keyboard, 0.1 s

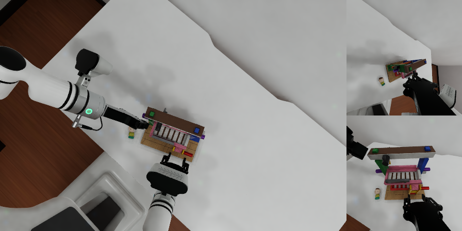R 11 755 -47, 19 83 53, 94 1 -34, 46. L -79 616 55, 62 76 -20, 64 -63 -44, 9. Camera 843, 0 99 13, 100 0 0

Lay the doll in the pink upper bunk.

R> d7 r2 s5 L> a1 f2 s1 i1 e1 z3
